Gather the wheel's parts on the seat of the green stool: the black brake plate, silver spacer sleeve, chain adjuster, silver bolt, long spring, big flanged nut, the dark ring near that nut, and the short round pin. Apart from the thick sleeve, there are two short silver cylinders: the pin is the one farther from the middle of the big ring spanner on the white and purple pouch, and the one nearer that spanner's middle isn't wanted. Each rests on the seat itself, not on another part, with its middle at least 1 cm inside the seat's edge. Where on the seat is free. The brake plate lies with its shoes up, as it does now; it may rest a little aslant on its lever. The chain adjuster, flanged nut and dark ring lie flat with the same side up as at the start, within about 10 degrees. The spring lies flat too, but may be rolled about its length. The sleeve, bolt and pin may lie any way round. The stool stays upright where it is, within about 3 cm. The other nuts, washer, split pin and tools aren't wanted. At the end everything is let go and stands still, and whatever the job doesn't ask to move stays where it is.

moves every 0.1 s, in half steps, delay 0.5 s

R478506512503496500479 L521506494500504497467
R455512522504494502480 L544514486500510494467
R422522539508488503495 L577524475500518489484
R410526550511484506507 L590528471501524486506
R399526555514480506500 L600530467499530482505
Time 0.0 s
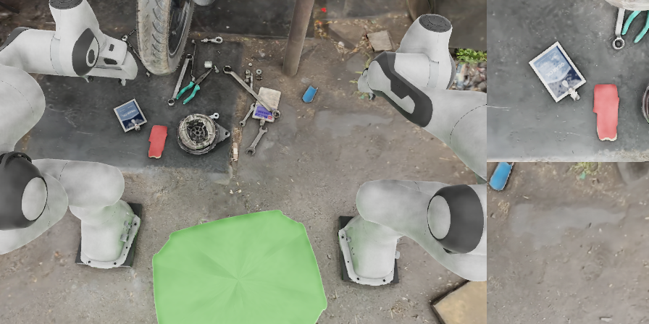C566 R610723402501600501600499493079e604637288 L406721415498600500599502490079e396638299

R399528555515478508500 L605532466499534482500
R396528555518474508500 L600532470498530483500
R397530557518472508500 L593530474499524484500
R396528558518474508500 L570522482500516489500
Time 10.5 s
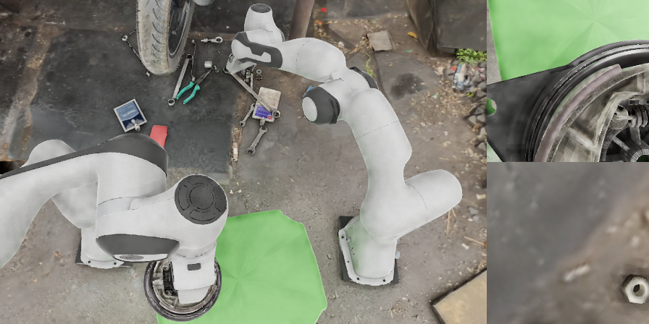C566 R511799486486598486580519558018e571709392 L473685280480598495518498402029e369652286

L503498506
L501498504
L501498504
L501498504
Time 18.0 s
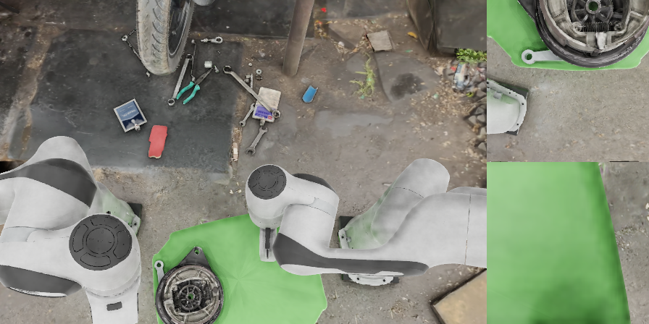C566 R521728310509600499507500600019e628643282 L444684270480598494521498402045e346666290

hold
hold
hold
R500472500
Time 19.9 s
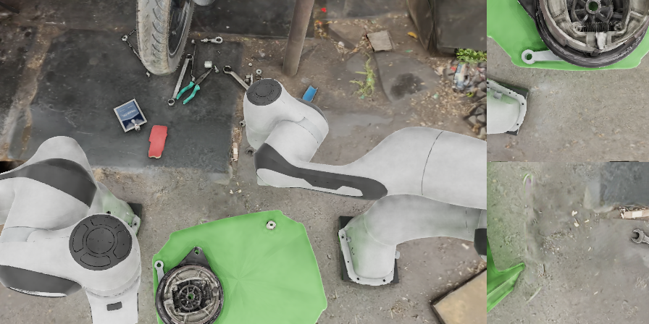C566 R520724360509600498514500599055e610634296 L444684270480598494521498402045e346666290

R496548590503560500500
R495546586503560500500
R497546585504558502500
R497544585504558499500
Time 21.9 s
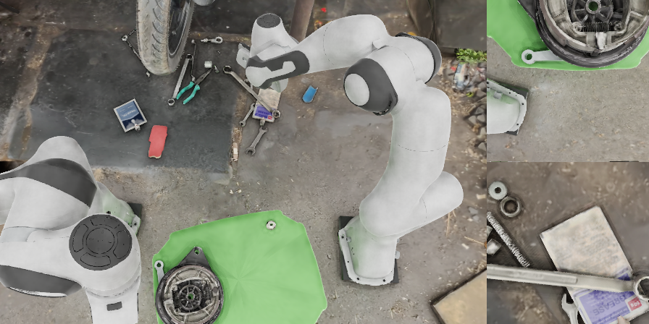C566 R521773456497600501566503425036e580659374 L444684270480598494521498402045e346666290

R498516524
R497506508
R499504496
hold
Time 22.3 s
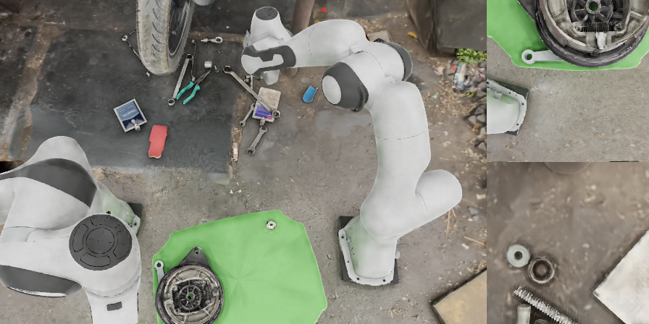C566 R522784476497600503544504410036e575674384 L444684270480598494521498402045e346666290

R501504499
R501504499
hold
hold
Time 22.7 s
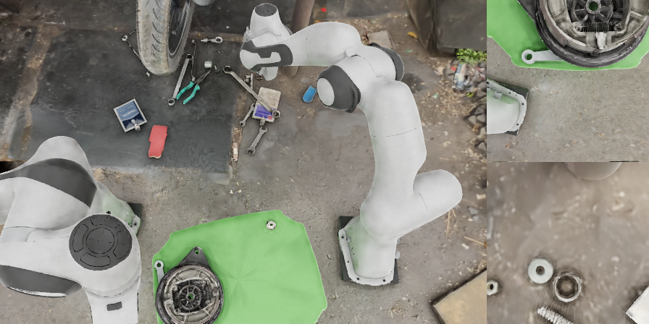C566 R521785480496600502544504410036e575680387 L444684270480598494521498402045e346666290

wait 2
R503516503497502500500
R507530507
R509546510494500503500
R508550512493498504500
R503546506493498504500
R498540504
R494526500
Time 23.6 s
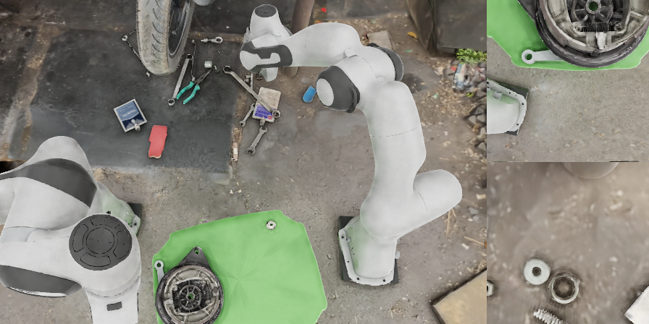C566 R522789480497600501543502410036e575682388 L444684270480598494521498402045e346666290

R497516503
R499506501
hold
R500502500500500500464
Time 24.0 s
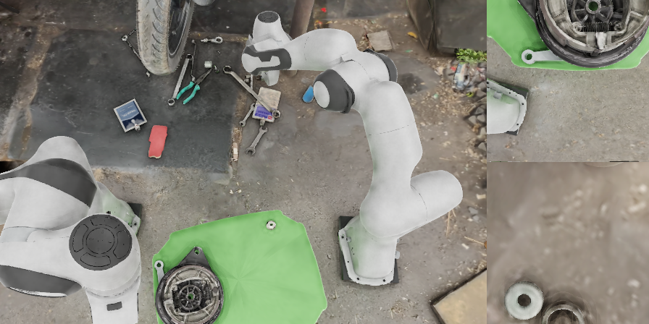C566 R523799481495600497544499410036e575689390 L444684270480598494521498402045e346666290

R500502500500500500464
R500502500500500500476
R500502500500500500476
R500502500500500500476
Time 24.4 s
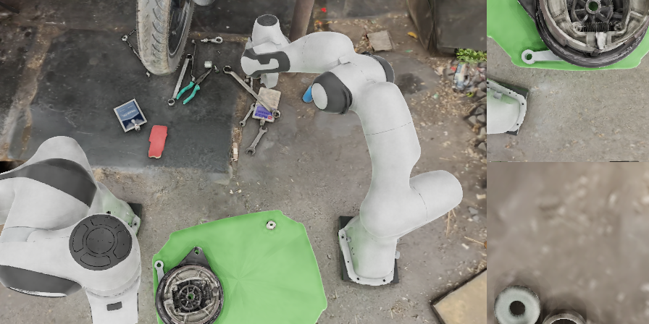C566 R523801481495600497544500410036e574691391 L444684270480598494521498402045e346666290

hold
hold
hold
hold
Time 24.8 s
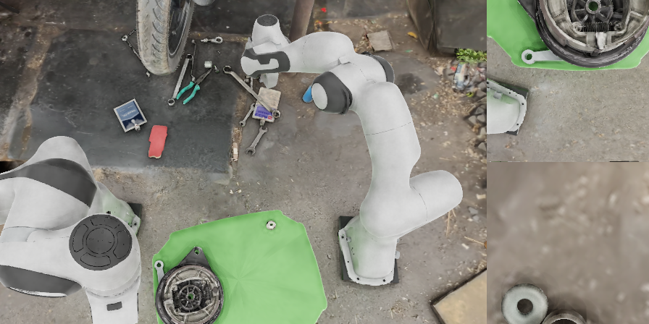C566 R523801481495600497544500410025e574691391 L444684270480598494521498402045e346666290

L506498527501498499500
L510496556502496496500
R501472501 L517492596502480493500
R503442500 L521492614503464492500
R505404476 L522498624505452490500
R509390448 L523504626506446489500
R511402411 L520516623508442488500
R511416394 L518524617509442489500
R512428383 L515534608509442492500
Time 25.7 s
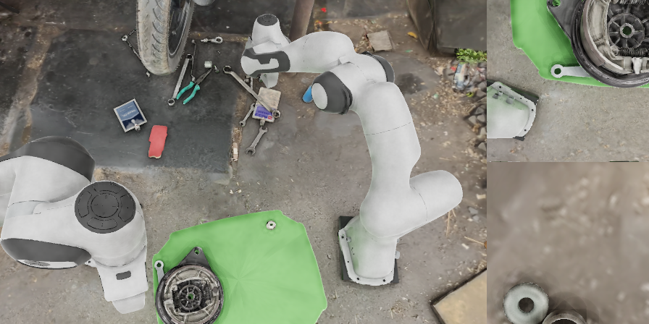C566 R523797482495600498544500410024e575686389 L448682287485599493536499407045e347668288

R513430382 L515536605510440493500
R513432379 L513540600512440495500
R512436377501496501490 L512542595513442493500
R512438377503478500490 L513546591514442495500
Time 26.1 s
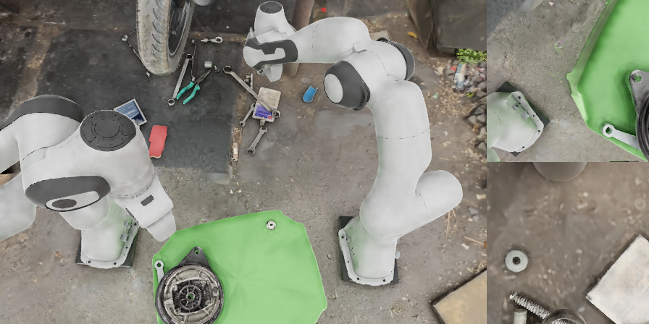C566 R524776467495600497544499410024e578666379 L453685313496600494572499431045e352672279

R513438379503462500490 L512548590514440498500
R515438377503452500490 L512550587514440501500
R515438377503448500490 L513550585513442502500
R516440379503444500490 L513552585513442502500
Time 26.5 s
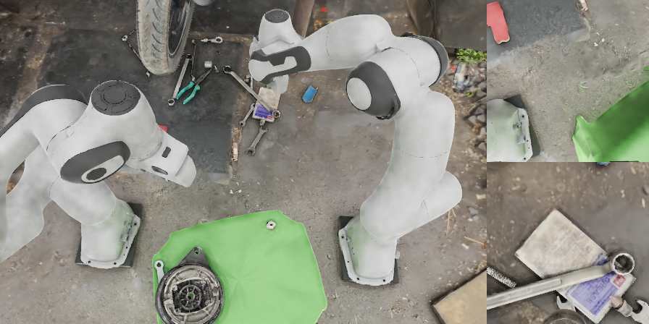C566 R526763442495600497545500411024e584647361 L456693335502600502595499470045e363676269

R515440380503440500490 L513554585513442505500
R515440383503440500490 L513556585514442506500
R515442386504440502490 L513558585512440508500
R516446390504438502490 L513560588511440509500
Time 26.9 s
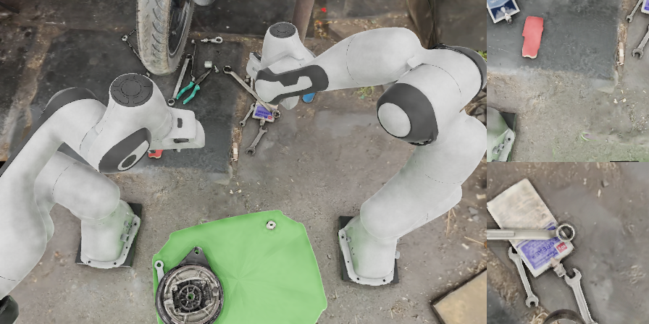C566 R528750418496600498573501432024e591636340 L457703354499599513599499516045e379677262

R516448390503438500490 L515562590509442510500
R514448394503440500490 L517564596511442512500
R513448396503440500490 L517568598509442513500
R511454394503438500490 L518570603506444516500
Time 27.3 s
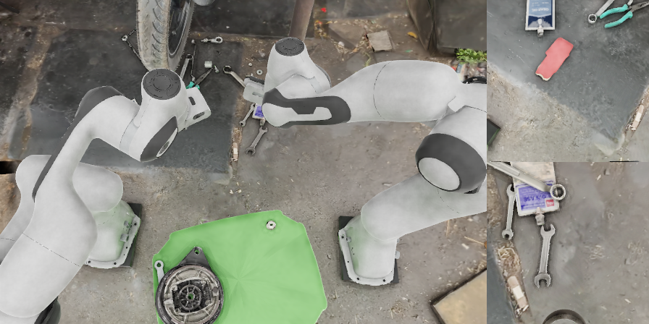C566 R530737394496600499596503472025e601632316 L459715372487597520582499558045e402673262

R509456391503438500490 L520570607505446517500
R503458388503440500490 L521570608505454517500
R499460387504440499490 L520570607502462517500
R486466382504440499490 L523570604504482516500
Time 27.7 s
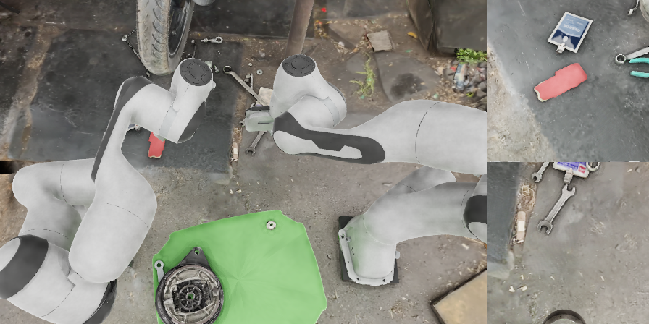C566 R531726371496600500598504519025e617635297 L460729392470594518548499588045e430668274

R477472380504442499490 L524568609501496516500e579552609
R461484384503444500490 L525566607504500516500
R449496386503446500490 L525566607502500514500
R441516391504454499490 L528562610501502513500
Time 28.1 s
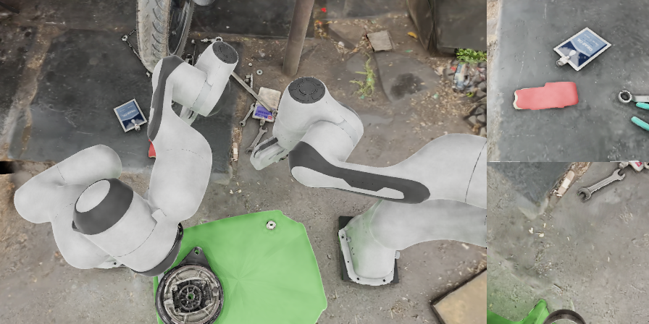C566 R531717348496600500578503563025e633641289 L463744414454589507514500599045e456668298

R438526397504460499490 L529560612501500510500
R456550429503476500490 L531558613502500511500
R472566458500490500490 L535558612501500513500
R492568488 L541552612501500507500
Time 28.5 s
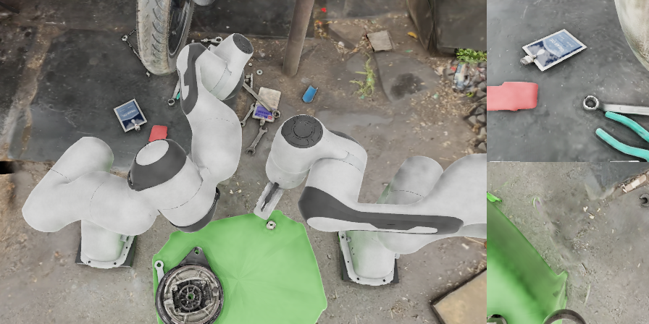C566 R523712322495600500543502590025e639643293 L466759437444582507513500599045e472680322

R499552496 L543548615
R504524504 L539540611
R504508502 L540540602
L535530576
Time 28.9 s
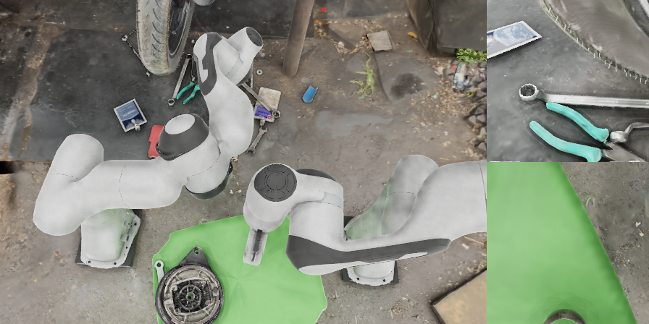C566 R512722305495600500524501597025e631638298 L470772461437577508513500599045e476694345

R503500503 L529520555
R504500504 L519502526
R504500504 L514494506
R504500502 L507494496
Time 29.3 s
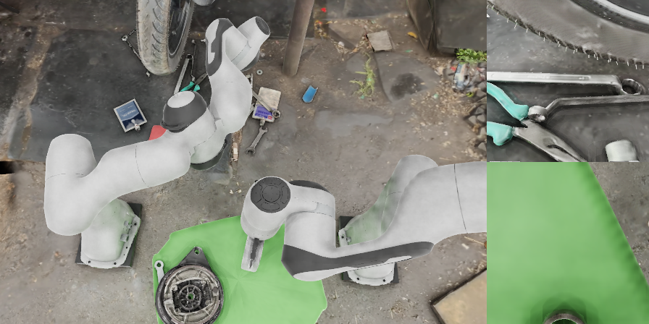C566 R512728304495600500524501597025e627636299 L477783483437577508513500599045e471708369

L507494496
L506494500
L506494500
L504496499
